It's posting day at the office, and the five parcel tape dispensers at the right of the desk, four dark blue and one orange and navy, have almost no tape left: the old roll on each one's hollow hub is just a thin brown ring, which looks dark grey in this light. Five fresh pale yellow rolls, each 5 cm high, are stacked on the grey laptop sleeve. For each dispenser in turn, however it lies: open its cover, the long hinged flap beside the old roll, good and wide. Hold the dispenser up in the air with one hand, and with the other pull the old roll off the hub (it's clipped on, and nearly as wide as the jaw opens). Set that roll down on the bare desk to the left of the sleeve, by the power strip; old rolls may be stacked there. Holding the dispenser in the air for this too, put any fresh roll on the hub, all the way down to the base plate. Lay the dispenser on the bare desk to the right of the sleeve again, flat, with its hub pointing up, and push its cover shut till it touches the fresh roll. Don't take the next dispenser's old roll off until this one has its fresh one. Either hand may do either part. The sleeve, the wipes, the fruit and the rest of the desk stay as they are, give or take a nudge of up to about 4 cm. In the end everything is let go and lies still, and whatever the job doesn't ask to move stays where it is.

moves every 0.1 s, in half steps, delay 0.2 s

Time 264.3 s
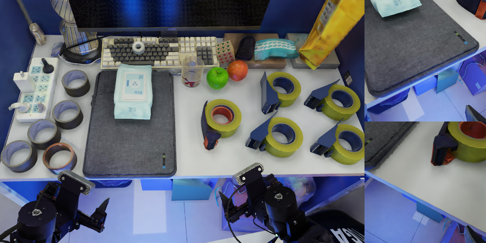C559 R547689312458558569586500552086 L457681304537555575590500456087

hold
hold
hold
hold
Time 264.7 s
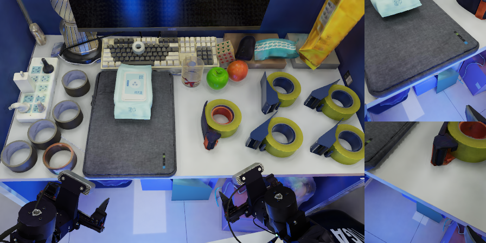C559 R547689312458558570586500552086 L457681304537555575590500456087

hold
